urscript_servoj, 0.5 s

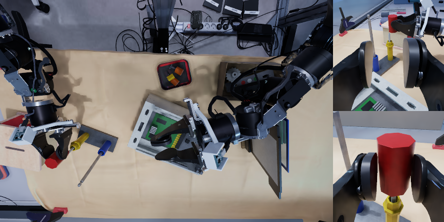R joints 5 47 -26 81 50 -6 26, 410 -303 173, 99 9 9, 9 -100 1, 33. L joints -34 -38 50 100 -50 -28 0, 333 -20 255, 30 -95 13, -95 -30 -1, 29. Camera 148 1 553, 32 -1 -95, -1 100 -2
servoj([0.0865, 0.8206, -0.4530, 1.4090, 0.8774, -0.1066, 0.4572]) # right
rq_move(162) # right
servoj([-0.5862, -0.6649, 0.8765, 1.7535, -0.8695, -0.4932, -0.0060]) # left
rq_move(172) # left

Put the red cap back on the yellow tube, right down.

servoj([0.1448, 0.7987, -0.4670, 1.3502, 0.8681, -0.0741, 0.4479]) # right
rq_move(255) # right
rq_move(168) # left
